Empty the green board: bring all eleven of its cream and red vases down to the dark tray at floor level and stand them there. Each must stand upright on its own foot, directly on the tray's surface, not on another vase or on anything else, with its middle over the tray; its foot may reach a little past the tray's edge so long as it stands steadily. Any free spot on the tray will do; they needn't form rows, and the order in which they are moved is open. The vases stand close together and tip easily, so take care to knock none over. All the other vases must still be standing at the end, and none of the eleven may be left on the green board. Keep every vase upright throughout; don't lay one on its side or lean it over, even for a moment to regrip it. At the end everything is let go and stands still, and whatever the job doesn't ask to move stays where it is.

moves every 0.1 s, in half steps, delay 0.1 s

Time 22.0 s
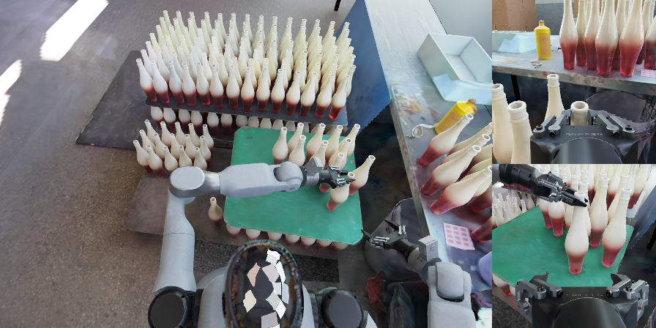C555 R621741350471556577593498536102e615705205 L611729392592534520521499402028e454689358

L500490500
L500482500
L502460500
L502438500
L504444502
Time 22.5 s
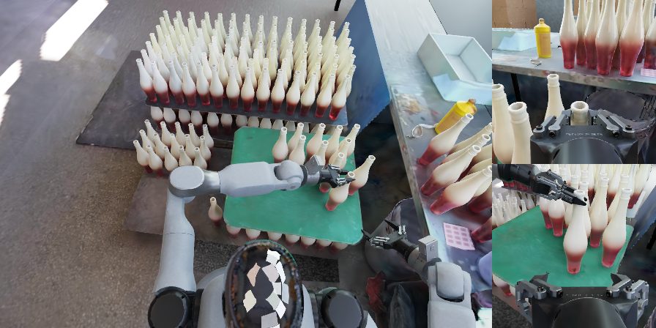C555 R621741350471556577593498536102e615705205 L611727392591536520522499402028e454688358

L502470502
L500490500
L502490500
L502490500
L502490500
L502490502
L502490502
L502490502
L502490500
L502490500
L502492500
L500492500
L486492499
L472494496500498498490
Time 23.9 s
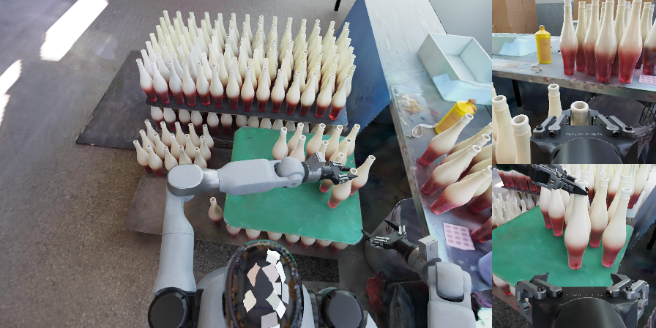C555 R621741350471556577593498536102e615705205 L611722392592535520521499402028e452685358

L454494497500494498490
L446496495500494500490
L442496500502494500490
L442496506502494500490
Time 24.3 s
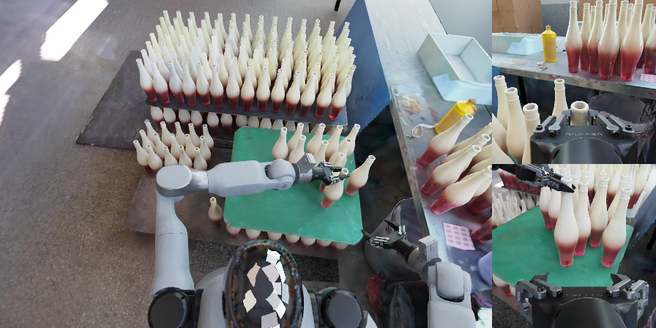C555 R621741350471556577593498536102e615705205 L603722392591535523525499403028e445685357

L442498510500492500490
L443498514500492500490e447510489
L443500516500492500490e449510487
L443498520500492498490
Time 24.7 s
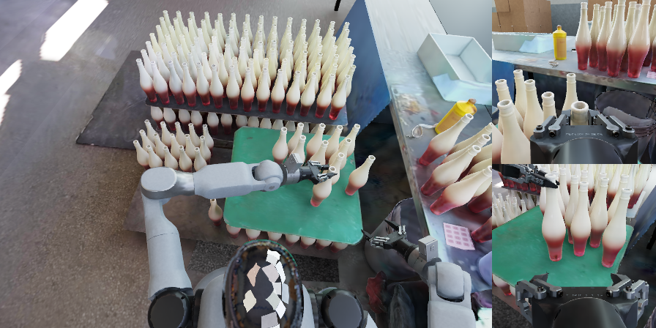C555 R621741350471556577593498536102e615705205 L589721394589535528531499405028e433685355

L439498522502492500490
L436498526502490500490
L432500528500488500490
L451500519500492500490
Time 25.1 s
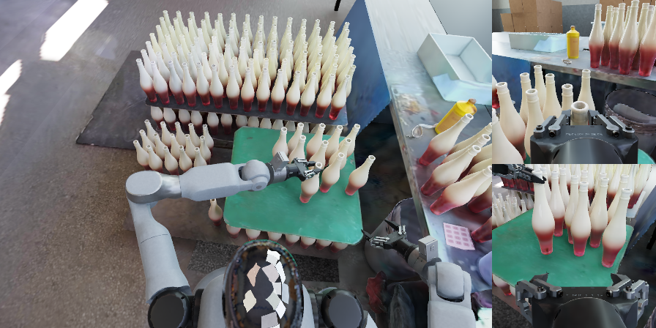C555 R621741350471556577593498536102e615705205 L577721400587535534537499407028e423686351

L453500519500492500490
L441500522500490500490
L428500531502486500490
L451500521502492500490
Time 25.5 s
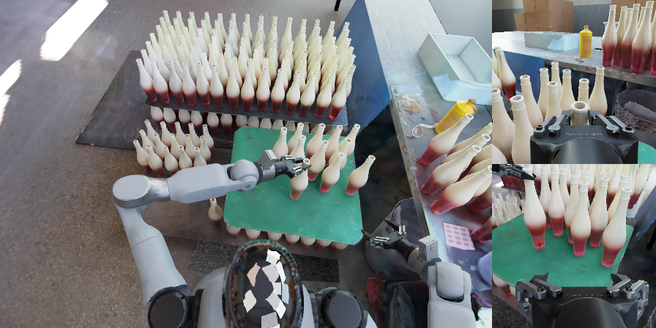C555 R621741350471556577593498536102e615705205 L565721405585535541544499410028e415686347

L455500517500492500490
L443498522500490500490
L428498531500486500490
L449500521502490500490
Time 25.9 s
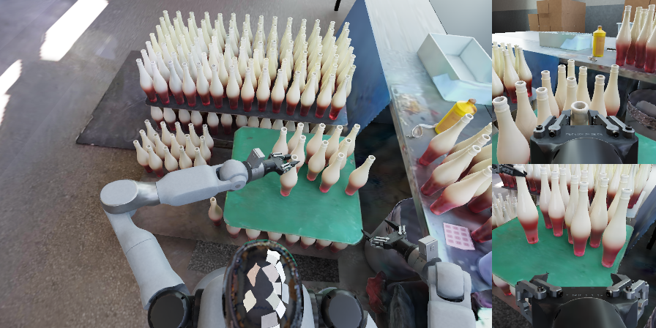C555 R621741350471556577593498536102e615705205 L554721409582534547550499413028e408686343

L457500517500492502490
L453500517500492500490
L442500526502488500490
L444500526502488500490
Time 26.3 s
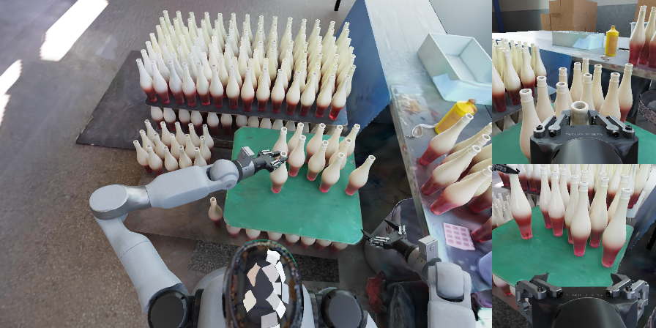C555 R621741350471556577593498536102e615705205 L544721414578534552556499417028e402686338

L445502522500490500490
L443500522500488500490
L441500524500488502490
L445498522500488502490
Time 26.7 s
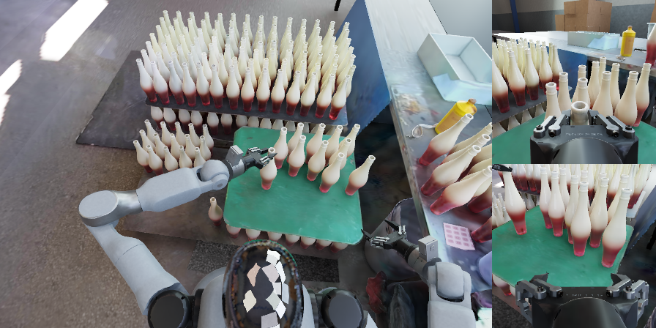C555 R621741350471556577593498536102e615705205 L533721419574534558562499422028e396687333

L443498524500488500490
L443500522500490500490
L441502524500488500490
L443500524502488500490
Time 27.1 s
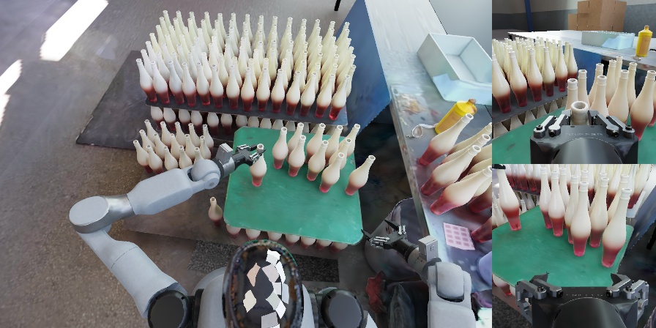C555 R621741350471556577593498536102e615705205 L521721423569535564569499427028e392687329

L443500524502488500490
L443500524500488500490
L441500524500488500490
L441500524500488502490
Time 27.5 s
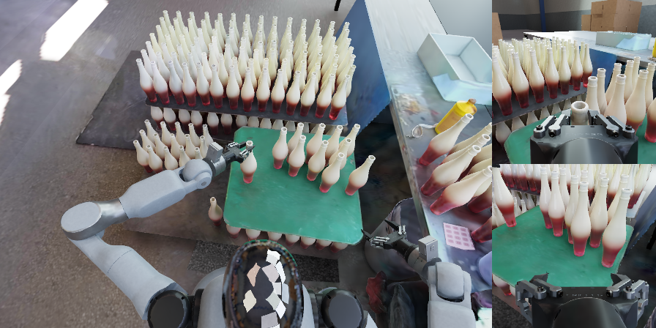C555 R621741350471556577593498536102e615705205 L511721427564534569574499432028e388687325

L440500526500488502490
L442498526500488500490
L440500526500488500490
L440502526502488500490
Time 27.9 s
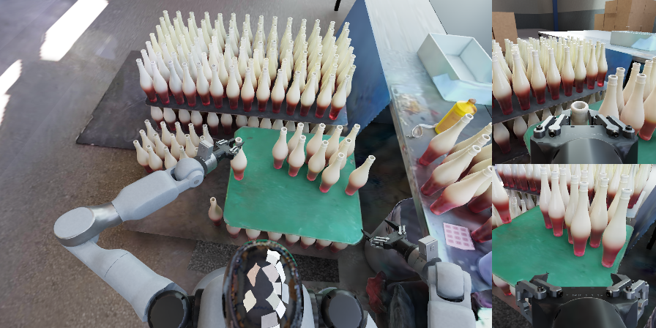C555 R621741350471556577593498536102e615705205 L499721433557535574579499439028e385688320

L440504526502488500490
L440506526500488500490
L440508526500488502490
L440508526500488502490
